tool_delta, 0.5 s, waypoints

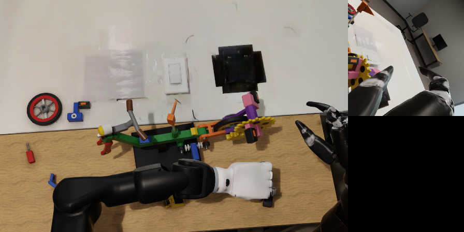R 254 791 303, -75 14 65, 30 -80 52, 39, tips 15 84 171, 14 137 190, 6 91 124, -8 97 116, -31 110 118. L 199 1017 199, 32 94 13, 95 -31 -7, 30, tips -12 95 163, -12 148 170, -3 110 116, 11 112 111, 35 114 109. Camera 1118, 0 94 35, 100 0 0

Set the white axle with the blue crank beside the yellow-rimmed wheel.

R500500500500500500506t500500500i500500500 L498512546505501507507t500500500i500500500
